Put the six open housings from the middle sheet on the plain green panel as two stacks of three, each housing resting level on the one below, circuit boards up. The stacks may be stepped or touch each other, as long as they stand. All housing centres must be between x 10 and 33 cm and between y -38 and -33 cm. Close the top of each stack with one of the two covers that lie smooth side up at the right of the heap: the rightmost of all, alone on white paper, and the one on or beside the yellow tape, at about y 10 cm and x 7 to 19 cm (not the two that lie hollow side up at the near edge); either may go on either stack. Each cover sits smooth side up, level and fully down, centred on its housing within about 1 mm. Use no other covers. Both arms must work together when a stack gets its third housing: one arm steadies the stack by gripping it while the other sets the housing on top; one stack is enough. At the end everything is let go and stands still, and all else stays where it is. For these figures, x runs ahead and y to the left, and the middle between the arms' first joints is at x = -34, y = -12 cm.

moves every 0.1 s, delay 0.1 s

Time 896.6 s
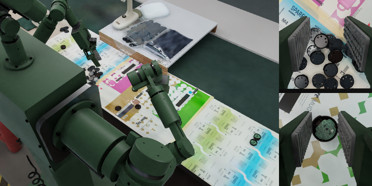C549 R529750467508588546598500482028e540701360 L452734505534594500501500400037e379709487

R551501465
R550501466
R550501466
R536509475e525495468
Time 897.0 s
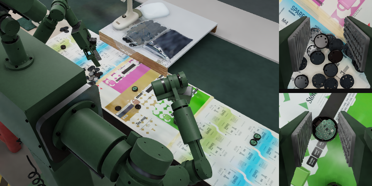C549 R551750452508588546598500482028e552704345 L452734505534594500501500400037e379709487

R524516484e521493474
R513514490
R503510497
R500505500500500499514
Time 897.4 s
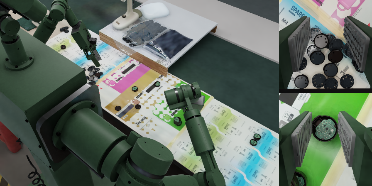C549 R560755446508588546598500481028e559702336 L452734505534594500501500400037e379709487

R500501500500500499510e512489497
R499501500500500500507e512489497
R503500499
hold
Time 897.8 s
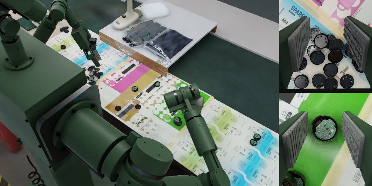C549 R560756446509588546598499482037e561700335 L452734505534594500501500400037e379709487

hold
hold
hold
hold
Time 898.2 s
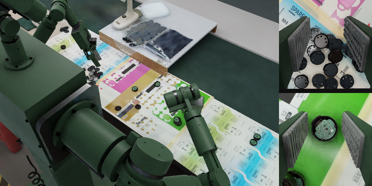C549 R560756446509588546598499482037e561700335 L452734505534594500501500400037e379709487

hold
R499492501
R497484503
R485486523
R473490540e490487541
R465494549e482487548
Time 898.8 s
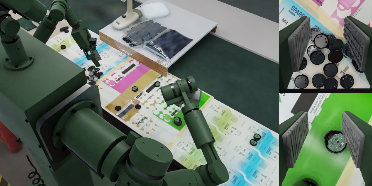C549 R555751453509588546598500481037e559698343 L452734505534594500501500400037e379709487

R463497553
R460498554
R461498554
R463498550
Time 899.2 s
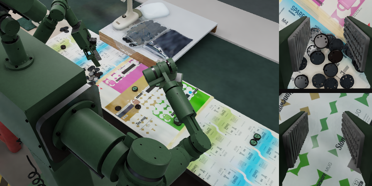C549 R539750476509588546598500481037e548691364 L452734505534594500501500400037e379709487

R466498546e453481540
R476499533e461488527
R483500519
R493499508
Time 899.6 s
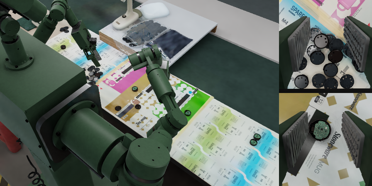C549 R527750493509588546598500481037e532684379 L452734505534594500501500400037e379709487

R498499502
hold
hold
hold
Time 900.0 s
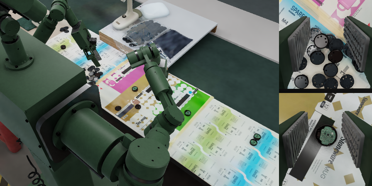C549 R526750494509588546598500481037e530683380 L452734505534594500501500400037e379709487

R501508497
R501515495
R501516496
R500513498
R500507499500500501486
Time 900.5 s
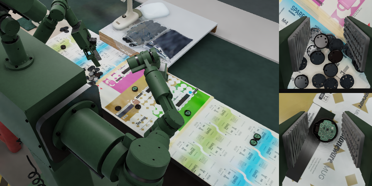C549 R526755493509588546598500482037e530686378 L452734505534594500501500400037e379709487

R500502500500500501486
R500501500500500500491
R500501500500500500495
R500500500500500500495
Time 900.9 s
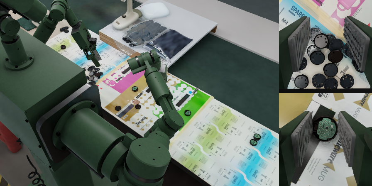C549 R526756493508588547598500482028e530686378 L452734505534594500501500400037e379709487

R500500500500500500495
R501493499500500500505
R501486499
R510485484
R519487468
R527495457
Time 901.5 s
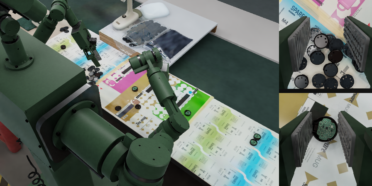C549 R528751487508588546598500482028e536688374 L452734505534594500501500400037e379709487

R531500451
R532502448e525526456
R531502448e522522455
R530501449
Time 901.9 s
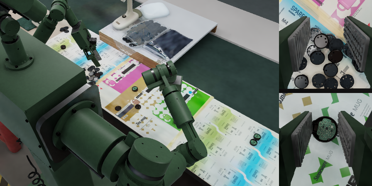C549 R541750466508588547598500482028e549698356 L452734505534594500501500400037e379709487

R531501449
R529501453
R526502457
R518502470e518494469
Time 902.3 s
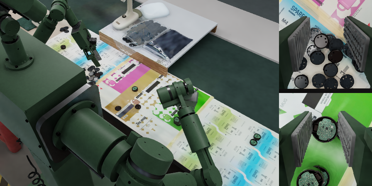C549 R554750445508588547598500482028e558703337 L452734505534594500501500400037e379709487

R511501483e516490481
R507500492
R502500498
hold
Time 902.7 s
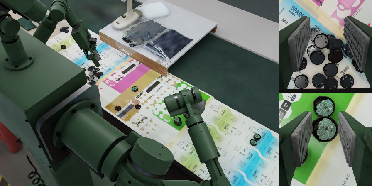C549 R558751438508588546598500482028e562701329 L452734505534594500501500400037e379709487

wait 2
R500500507
R499500514
R499503519
R499505522e503489518
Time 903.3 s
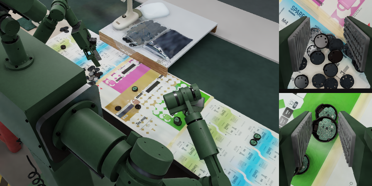C549 R558751442508588546598500482028e562701332 L452734505534594500501500400037e379709487

R499506513e506489510
R501505502
R501503500499500500514
R500501500499500500510
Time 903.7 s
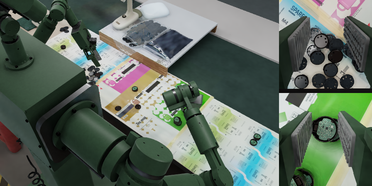C549 R558754447508588546598500482029e563698336 L452734505534594500501500400037e379709487

R500500500500500500507
Re504496499
Re504496499
hold
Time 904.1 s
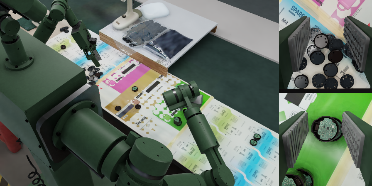C549 R558754447508589546598500482037e564697336 L452734505534594500501500400037e379709487

hold
hold
hold
hold
R498492501
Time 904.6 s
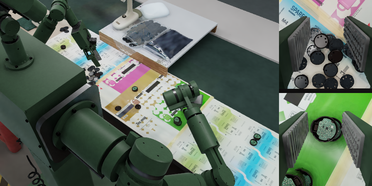C549 R558754447508589546598500482037e564697336 L452734505534594500501500400037e379709487

R497484502
R479487515
R460492526
R450496531
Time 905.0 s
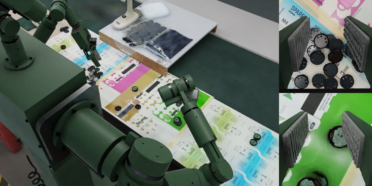C549 R551749451508589546598500481037e562696342 L452734505534594500501500400037e379709487

R445500534
R445501535e461504540
R445501535e456503539
R442501534
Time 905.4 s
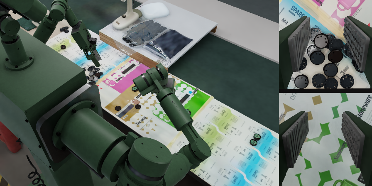C549 R528749465509589546598500481037e548696360 L452734505534594500501500400037e379709487

R444501534
R448501532
R451500530e453492526
R466500521e462496517
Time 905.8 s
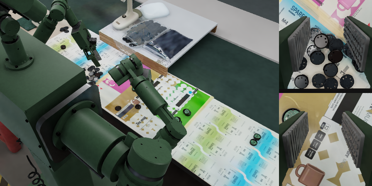C549 R505750480509589546598500481037e531692374 L452734505534594500501500400037e379709487

R478500511
R491500505
R498500501
hold
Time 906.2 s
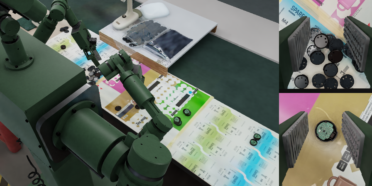C549 R497750484508589546598500482037e521691378 L452734505534594500501500400037e379709487

hold
R500507500
R501515500
R501515500
R501512500
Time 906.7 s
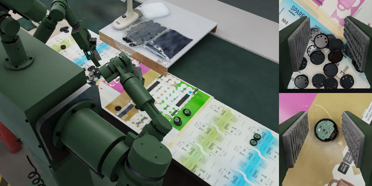C549 R497754484508588546598500482037e520692377 L452734505534594500501500400037e379709487

R500507500500500499486
R500502499500500499486
R500500500501500500490
R500500500500500500495
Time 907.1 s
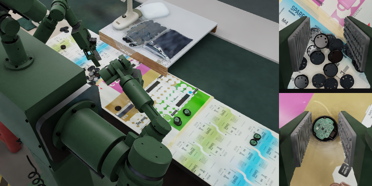C549 R497756484509588546598500482029e520693377 L452734505534594500501500400037e379709487

R500501500500500500495
R500500500500500500495
R500500499500500500505
hold
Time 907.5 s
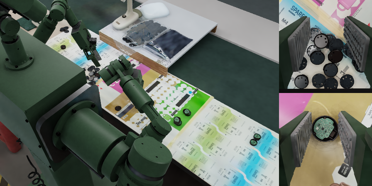C549 R497756484509588546598500482029e520693377 L452734505534594500501500400037e379709487

hold
hold
R500493500
R500485500
R510477493
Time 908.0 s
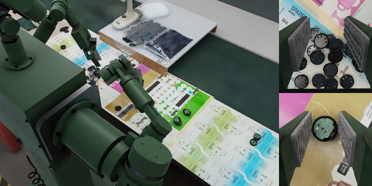C549 R497754484509588546598500482029e521693376 L452734505534594500501500400037e379709487

R519472486
R534485475
R545498465e530524469
R549503462e528525464
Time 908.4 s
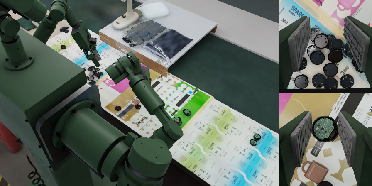C549 R508746475509588547598500482029e531695371 L452734505534594500501500400037e379709487

R548503462
R548502462
R549502462
R549503462
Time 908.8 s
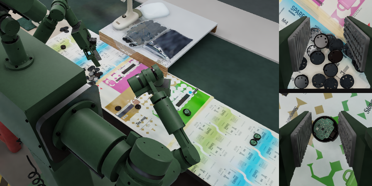C549 R530747459509588547598500482029e544703355 L452734505534594500501500400037e379709487

R548503462
R545502465
R541501469
R528501478
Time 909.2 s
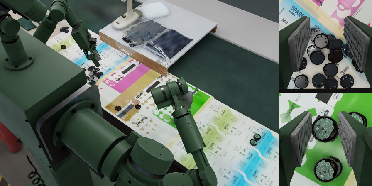C549 R550748444509588547598500482029e555705338 L452734505534594500501500400037e379709487

R516501487e516491483
R507500494e513491491
R504500497
hold
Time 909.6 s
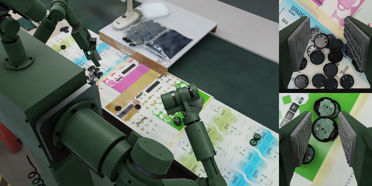C549 R556748439509588546598500482029e560703332 L452734505534594500501500400037e379709487

hold
R502500507
R503501513
R503505517
R504508520e506488513
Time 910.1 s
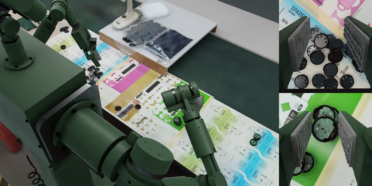C549 R557749442509588546598500481029e560702334 L452734505534594500501500400037e379709487

R502507512e509488506
R502506502
R501503500
hold
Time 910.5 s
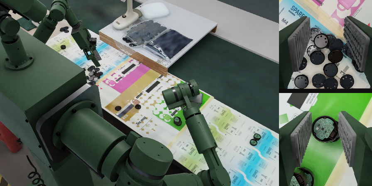C549 R558752447509588547598500482029e562699336 L452734505534594500501500400037e379709487

R500500499500500500514
R500500499500500500509
R500500500500500500506e506494500
Re506494500
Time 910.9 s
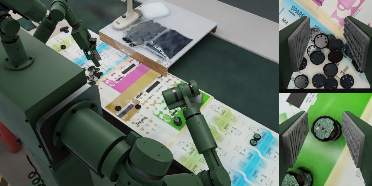C549 R558752447509588546598500482037e562699336 L452734505534594500501500400037e379709487

hold
hold
hold
hold
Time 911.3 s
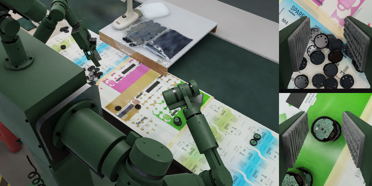C549 R558752446509588546598500482037e563698336 L452734505534594500501500400037e379709487

R498492501499500501508
R497483501499501501508
R473485505495501501507
R450492509490501502500
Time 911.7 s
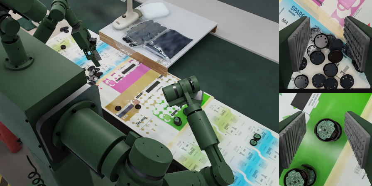C549 R555748447508590544598500481043e562696341 L452734505534594500501500400037e379709487

R437495514487501503500
R433498513483502504500
R432498514482502505500e444481565
R433498514483502504500e434478559
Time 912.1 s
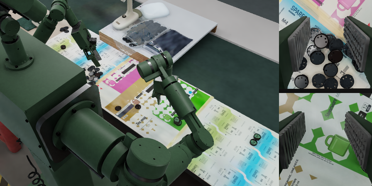C549 R529747450505598521597500477044e548688366 L452734505534594500501500400037e379709487

R435502512486501504500
R440503511488501503500
R466510506494501501500
R489516502e482506502
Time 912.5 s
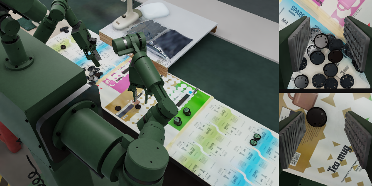C549 R503749455500600501597500475044e524678384 L452734505534594500501500400037e379709487

R498511500e490507499
R498502500
hold
hold
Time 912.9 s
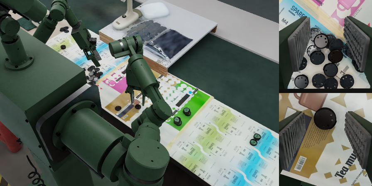C549 R501752455500600500597500475044e520680384 L452734505534594500501500400037e379709487

R500505499499500500489
R500510498499500500489
R500511498500500500492
R500512499
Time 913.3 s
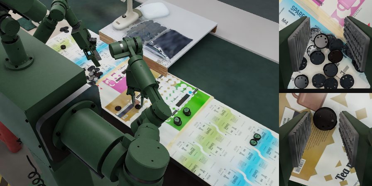C549 R501755454500600500597500475031e520681384 L452734505534594500501500400037e379709487

R500508500
R500504500
hold
hold
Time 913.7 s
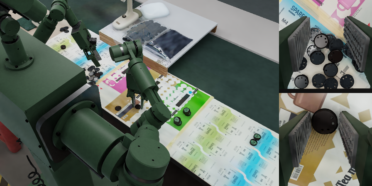C549 R501758454500600500597500474031e519682383 L452734505534594500501500400037e379709487

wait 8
R500501500
hold
hold
hold
hold
hold
hold
R500501500
hold
hold
hold
hold
R500500500500500500492
R500500500500500500492
R500500500500500500493
hold
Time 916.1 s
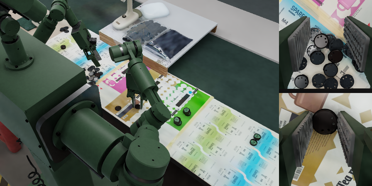C549 R501758455500600500597500475028e519682383 L452734505534594500501500400037e379709487

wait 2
R500494500500500500506
R500487500
R509475498
R518467496
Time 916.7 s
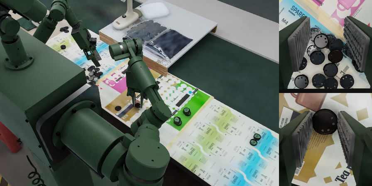C549 R502754454500600500597500475028e521681383 L452734505534594500501500400037e379709487

R538481494
R554496490e526509488
R559499487e526511486
R557500488
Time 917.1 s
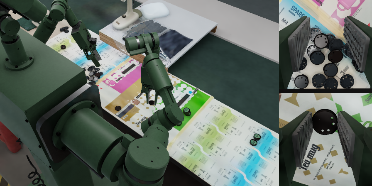C549 R520747451500600500597500475028e531681380 L452734505534594500501500400037e379709487

R553500489
R548500490
R533500493
R519499495
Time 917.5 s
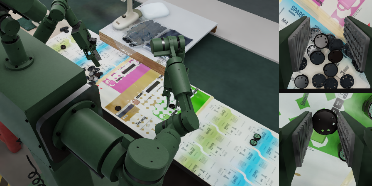C549 R542747446500600500597500475028e542682376 L452734505534594500501500400037e379709487

R509500498
R502500500
hold
hold
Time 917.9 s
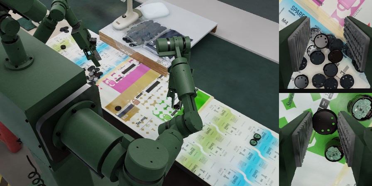C549 R546747445500600500597500475028e544681374 L452734505534594500501500400037e379709487

R508501500
R516502500
R523502499
R529502499
R521507499
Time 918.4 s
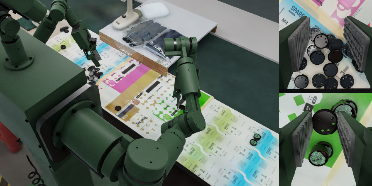C549 R553748445500600500597500475028e546680374 L452734505534594500501500400037e379709487

R510511499
R504509499
R501506499
R500503500
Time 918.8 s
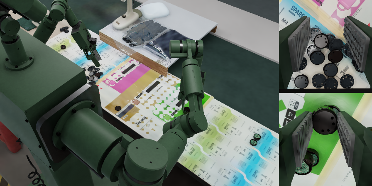C549 R558751445500600500597500475028e547680373 L452734505534594500501500400037e379709487

hold
hold
hold
R500500500500499500518
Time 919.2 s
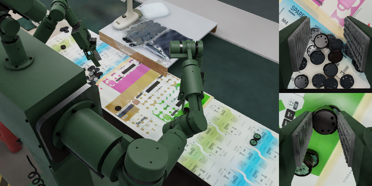C549 R558752445500600500597500475028e547680373 L452734505534594500501500400037e379709487

R500500500500499500518
R501500500500500500514
R500500500
R498492500
